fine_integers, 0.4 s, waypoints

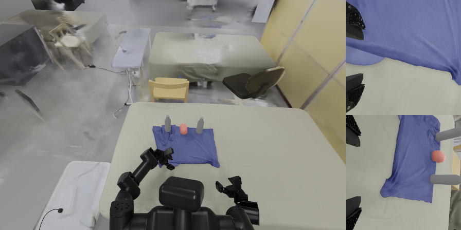R 381 -321 144, 79 24 -57, 28 -96 -2, 82. L 548 33 35, 15 -59 -80, -97 -25 0, 60. Camera -118 47 1339, 68 0 -73, 2 -100 2
38113,-32125,14372,-26309,-3668,-13736,8240,54790,3337,3535,20985,-16254,7076,6049

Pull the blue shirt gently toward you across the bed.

38113,-32126,14372,-26309,-3668,-13736,8240,55103,3336,1726,21003,-16261,7094,5993
